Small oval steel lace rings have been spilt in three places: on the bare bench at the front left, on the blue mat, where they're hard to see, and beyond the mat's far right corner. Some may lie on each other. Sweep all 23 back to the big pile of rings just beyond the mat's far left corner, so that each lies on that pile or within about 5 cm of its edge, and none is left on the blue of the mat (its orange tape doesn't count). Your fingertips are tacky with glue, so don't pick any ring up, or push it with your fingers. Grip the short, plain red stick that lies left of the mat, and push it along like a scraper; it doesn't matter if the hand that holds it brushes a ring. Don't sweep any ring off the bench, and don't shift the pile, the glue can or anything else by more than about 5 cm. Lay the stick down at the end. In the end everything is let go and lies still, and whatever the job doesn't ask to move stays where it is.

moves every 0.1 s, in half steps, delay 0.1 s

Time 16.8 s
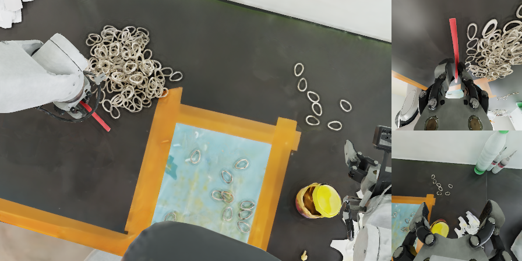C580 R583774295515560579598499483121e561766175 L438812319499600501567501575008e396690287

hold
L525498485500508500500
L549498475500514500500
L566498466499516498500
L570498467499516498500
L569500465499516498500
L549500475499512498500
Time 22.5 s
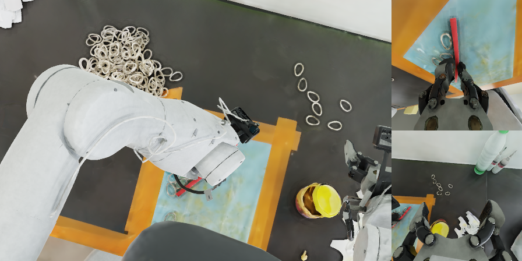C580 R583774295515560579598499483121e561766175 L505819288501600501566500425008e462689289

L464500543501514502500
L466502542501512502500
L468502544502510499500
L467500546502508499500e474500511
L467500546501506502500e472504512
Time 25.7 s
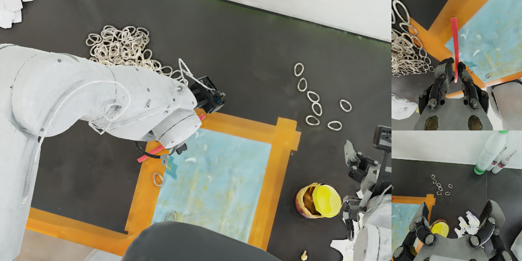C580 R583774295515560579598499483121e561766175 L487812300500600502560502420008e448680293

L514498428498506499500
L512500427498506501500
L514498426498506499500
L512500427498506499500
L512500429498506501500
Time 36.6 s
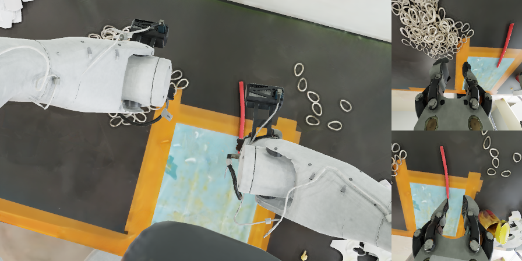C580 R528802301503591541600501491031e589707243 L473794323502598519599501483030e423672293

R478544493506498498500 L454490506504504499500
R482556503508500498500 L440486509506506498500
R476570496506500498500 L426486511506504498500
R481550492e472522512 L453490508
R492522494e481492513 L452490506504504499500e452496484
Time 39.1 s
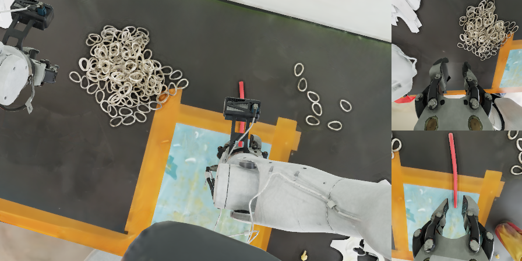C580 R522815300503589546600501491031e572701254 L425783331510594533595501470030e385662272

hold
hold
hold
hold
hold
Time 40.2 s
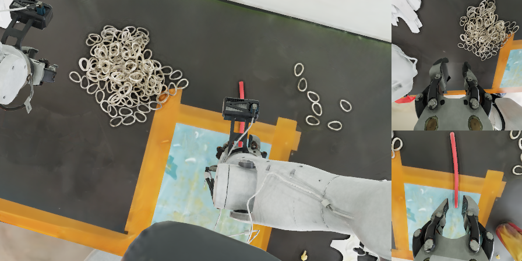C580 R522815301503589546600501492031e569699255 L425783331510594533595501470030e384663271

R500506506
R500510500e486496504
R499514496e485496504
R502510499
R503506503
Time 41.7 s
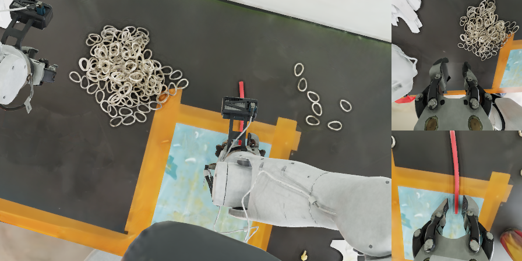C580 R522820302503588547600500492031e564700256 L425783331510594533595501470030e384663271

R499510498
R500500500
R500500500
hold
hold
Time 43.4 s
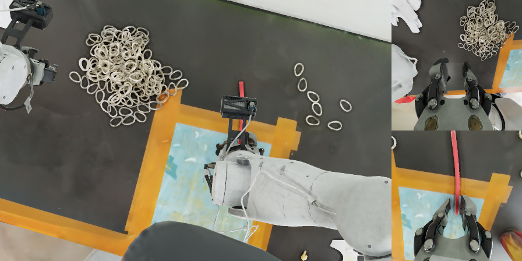C580 R521820303503588547600500493021e564700256 L425783331510594533595501470030e384663271

R500500500500500500492
R500500500500500500493
R500500500500500500494
R500500500500500500495
R500500500500500500495
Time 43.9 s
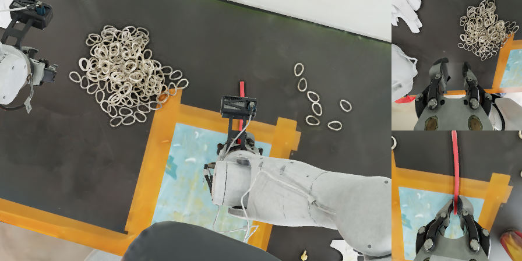C580 R521820303503588547600500493008e564700256 L425783331510594533595501470030e384663271

R500500500500500500495
R502500499500500500495
R502500499500500500495
R513480503500504500506
R526460505500510500500
R545460521502512499500
R558472532502510499500
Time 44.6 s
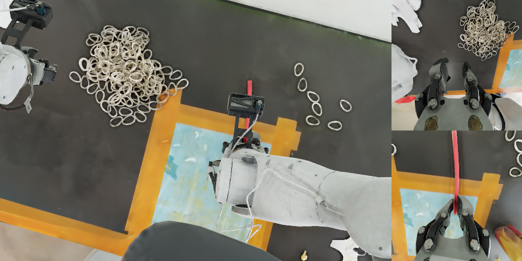C580 R526815304506588547599500487008e568696255 L425783331510594533595501470030e384663271

R564478533500508500500
R569486536502506499500
R570494537502506499500
R573498533501508498500
R575498524501508498500
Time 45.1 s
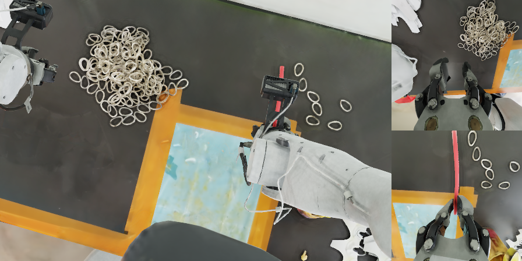C580 R542812311508588546598501481008e575692252 L425783331510594533595501470030e384663271

R577498511502508499500e542500481
R580498504500508500500e548502477
R575500493500510500500
R571500487500508500500
R574500483500508500500
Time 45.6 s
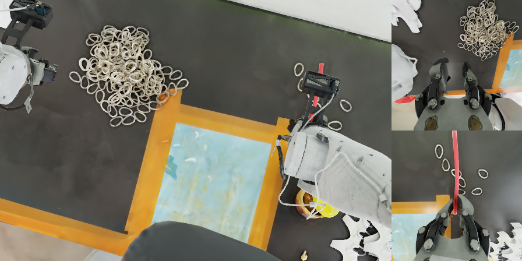C580 R559812312511588546597501475008e583692248 L425783331510594533595501470030e384663271

R547498490
R544502488499506498500e530504480
R552504486500506500500e535506474
R559508482500508500500
R545508484500506500500
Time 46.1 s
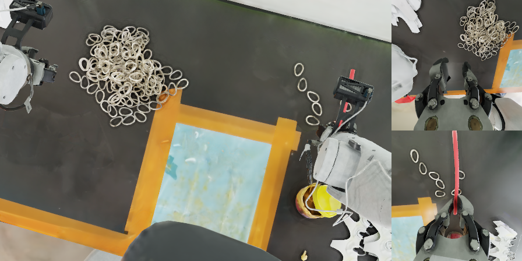C580 R573812309514588545595500469008e590691243 L425783331510594533595501470030e384663271

R528516490500506500500
R519524493500506500500
R513526493498506501500
R511524493
R507518496500504500500
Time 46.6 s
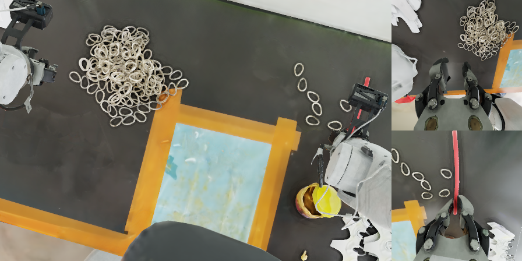C580 R580816307516588544594500465008e593694242 L425783331510594533595501470030e384663271

R505514497
R501514498
R498516499
R496514499e503518497
R494510500e503514497
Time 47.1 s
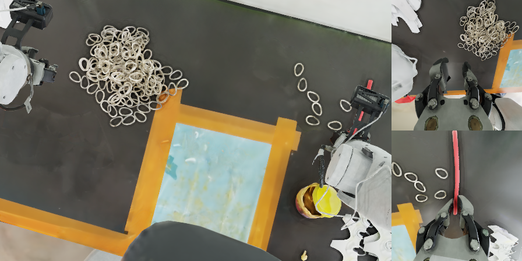C580 R580819307517588544593500464008e592697242 L425783331510594533595501470030e384663271

R498510499
R499508498
R498504499
R497504497
R499504496
R499504496
R498504499
R498504499
R499504496
R499504496
R499504496
R490502501498504501500
R482500503498506501500
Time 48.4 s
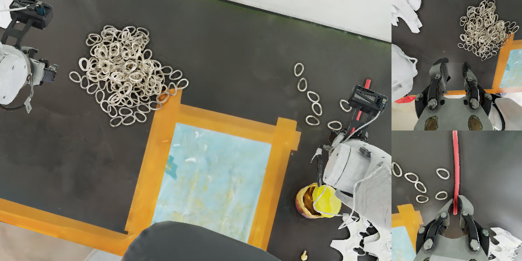C580 R580820307518588544593500462008e592698242 L425783331510594533595501470030e384663271

R467500507498506501500
R461502510500508500500
R451502517501508502500
R449502520501508502500
R446502523501508502500
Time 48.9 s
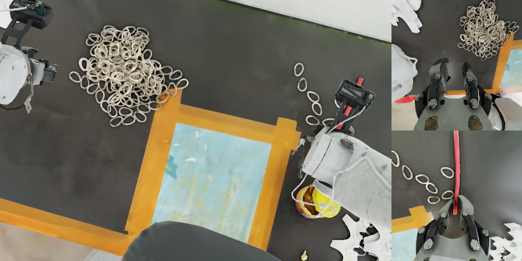C580 R572820310521588542589500455008e588701245 L425783331510594533595501470030e384663271

R446502524500506500500
R446502524498504501500
R446502524499506502500
R449502526
R449502526500502500500
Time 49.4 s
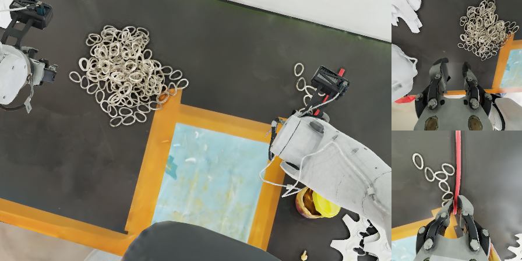C580 R558820317523589540586500450008e579706250 L425783331510594533595501470030e384663271

R449502526
R447502528
R449502528
R451502525
R448502524
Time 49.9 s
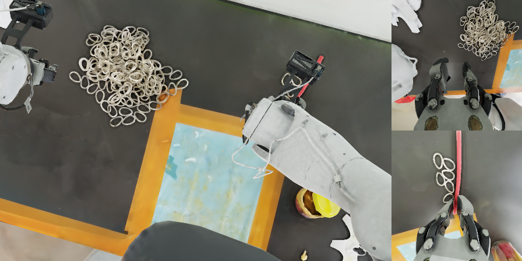C580 R546820324524588540586500449008e568709254 L425783331510594533595501470030e384663271

R448502524501496502500
R449502526501494502500e445502512
R451500525500494500500e443502511
R448500524500490500500
R451500525500490500500
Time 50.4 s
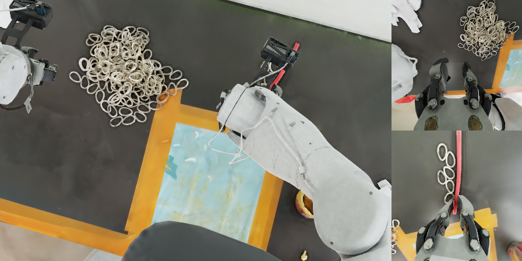C580 R535820330521589541588501453008e556711256 L425783331510594533595501470030e384663271

R453500525499488498500
R448500524500486500500
R450502521502484499500
R452500521502482499500
R448500516500478500500
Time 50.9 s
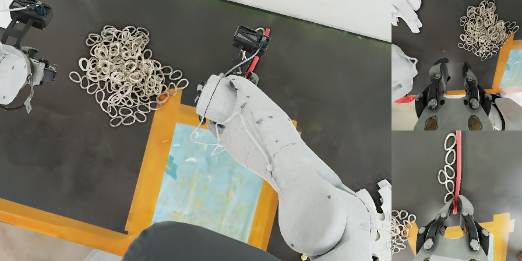C580 R522820336516589543593501464007e545714256 L425783331510594533595501470030e384663271

R446500516499476498500
R448500514499472498500e475520492
R445500510500468500500e483520492
R447504504499466502500
R451500503500464500500
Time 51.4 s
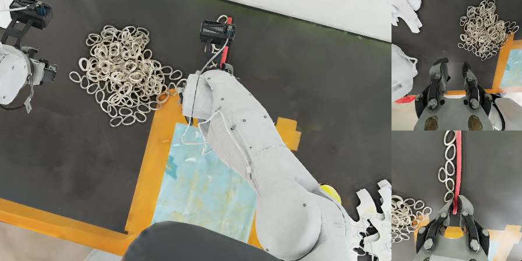C580 R507820340503589546600501493007e538718255 L425783331510594533595501470030e384663271

R456500497500462500500
R460500496500462500500
R463500491499462498500
R460500490499462498500e504506499
R466500488499466498500e508508498
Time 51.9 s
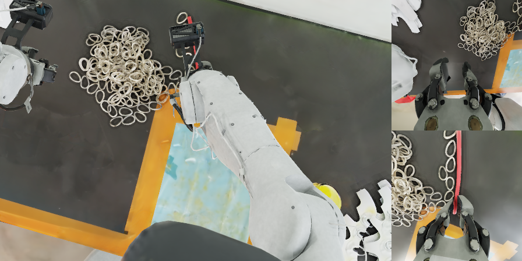C580 R496819339488589544596499529007e536718254 L425783331510594533595501470030e384663271

R470502487499476504500
R483502492499482502500
R488500493500486500500
R509500504499494498500
R523500508
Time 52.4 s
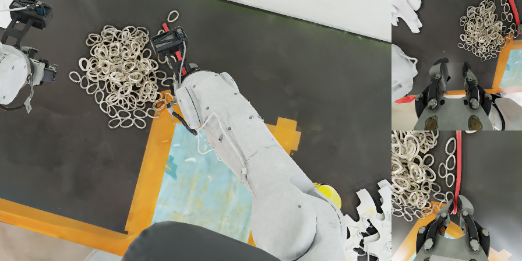C580 R492820337479589541590501543007e537719254 L425783331510594533595501470030e384663271

R528500513
R521502509e514512498
R517502508e514512498
R511502503
R514500505
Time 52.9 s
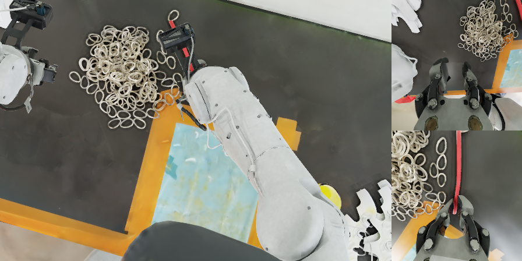C580 R496820339480589541590501543007e538720254 L425783331510594533595501470030e384663271

R516500506
R519500509
R519500509
R514502505
R506502500
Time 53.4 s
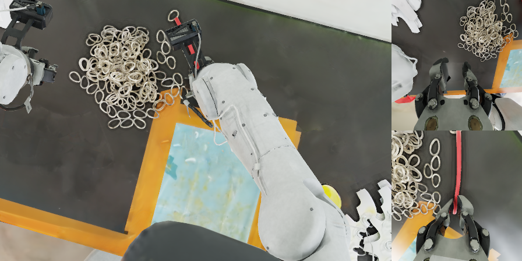C580 R499819341480589541590501543007e539721254 L425783331510594533595501470030e384663271

R504502499
R504502499
R504502499
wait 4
R509480504502508499500
R518462506500516500500
R524454496501526502500
R529460484502534501500
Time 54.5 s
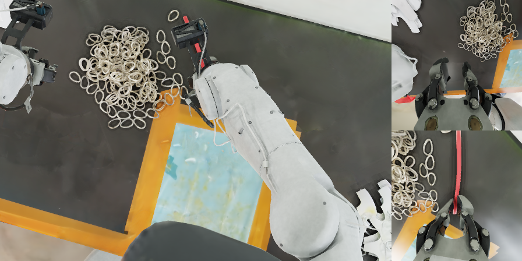C580 R504815340486589543595500531007e545716255 L425783331510594533595501470030e384663271

R526476466501536502500
R525486460501536502500e555498496
R522494459499536502500e549512491
R519498456497538505500
R518500452499536502500
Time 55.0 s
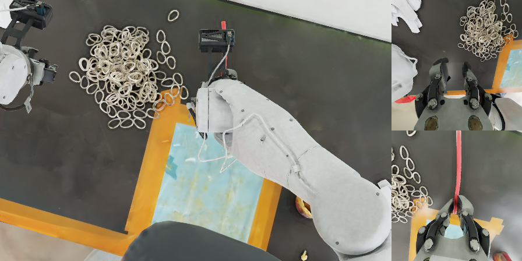C580 R512812332502589546600499499007e557713256 L425783331510594533595501470030e384663271

R521500453499536502500
R517502456499534504500
R514502465499528504500
R509502471499522504500
R510494489501510498500
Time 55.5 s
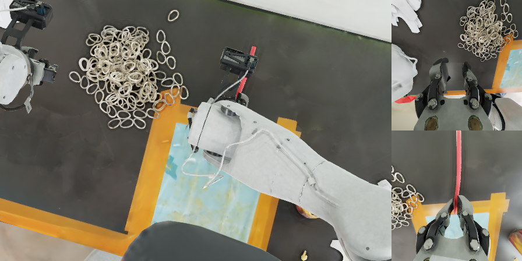C580 R518813321514589543595501468007e564716253 L425783331510594533595501470030e384663271

R507492494501508498500
R506494490500512500500e493480506
R506494492502510499500
R505494495502508499500
R503496489500510500500
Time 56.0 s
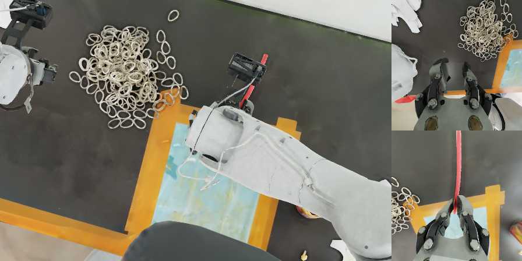C580 R521812318519589541591500459007e564713254 L425783331510594533595501470030e384663271

R508494492500510500500
R507494494502508499500
R504496499
Re495488503
Re495488503
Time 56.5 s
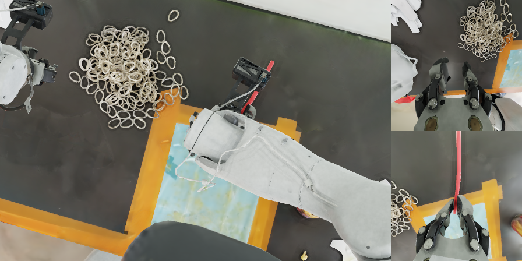C580 R523812316522589540588500452007e564712255 L425783331510594533595501470030e384663271

R497494505
R495496503
R497496503
R497496503
R499498502
hold
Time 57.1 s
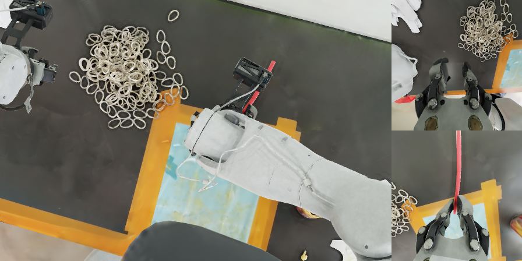C580 R522812316522589540588500453007e563710255 L425783331510594533595501470030e384663271

hold
hold
R494500510500492500500
R489500520500482500500
R487498530500474500500
R487500537499468498500e460456515
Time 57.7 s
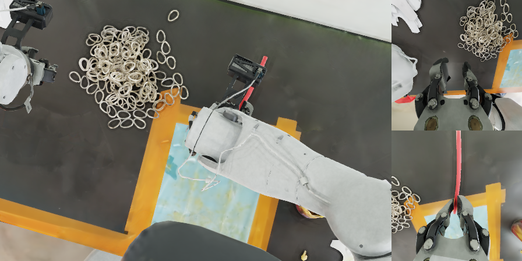C580 R520812319517589542592501461007e561708256 L425783331510594533595501470030e384663271

R488498542501466498500e457460511
R491496546503466495500
R490498542501468498500
R485500539501468498500
R488500540501468498500
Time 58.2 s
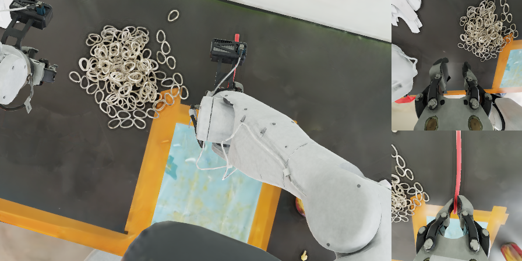C580 R514812329501589545600501495007e553702258 L425783331510594533595501470030e384663271

R486500541501468498500
R488502540501468498500e491524498
R484506535499468498500e493534496
R479514530499470502500
R480516534500468500500
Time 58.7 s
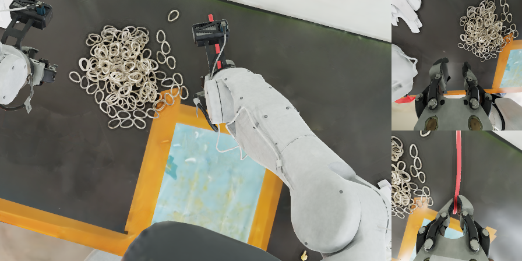C580 R509812339489589544597500523007e548706258 L425783331510594533595501470030e384663271

R484530519499480498500
R489536505499492498500
R488538495
R493524496
R499518496e502526491
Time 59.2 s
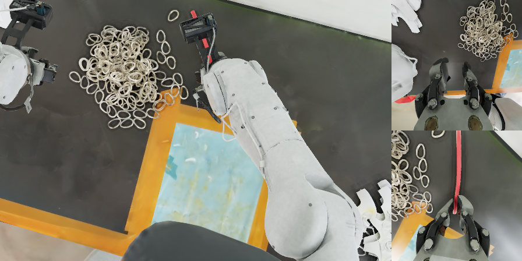C580 R505817343483589543593500536007e541716256 L425783331510594533595501470030e384663271

R501520498e502528491
R500518494
R502512493499500502524
R501506496500500500524
R503504497500500500516
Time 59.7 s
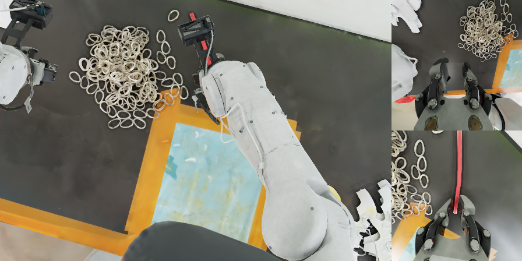C580 R505820342483589543593500536027e540720254 L425783331510594533595501470030e384663271

R501504498
R504502501
R504502501
R501502498
R500496494509506504500
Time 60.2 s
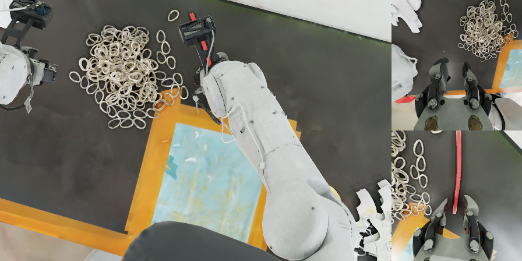C580 R505820342483589543593500537030e543719255 L425783331510594533595501470030e384663271

R500486494520512507500
R501482489523512508500
R499484490523510508500
R497494490512504505500
R498498494e514506498
